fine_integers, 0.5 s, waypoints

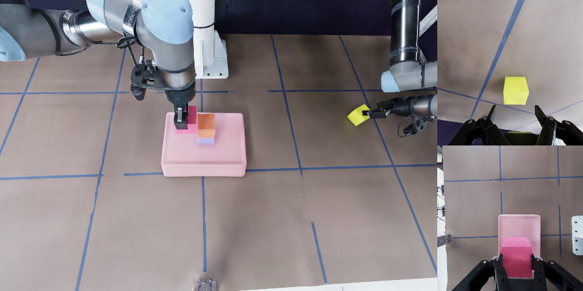R 530 -53 288, 0 -1 -100, -100 4 0, 55. L 376 712 85, -51 -26 -82, 46 -89 0, 88. Camera 857 1 807, -41 7 -91, 6 100 5
53012,-5273,28786,21639,-22635,80,5475,37563,71178,8485,27868,6854,-8792,8760

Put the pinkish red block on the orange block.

50130,548,34133,21702,-22624,62,1446,37568,71183,8491,27868,6860,-8791,8736
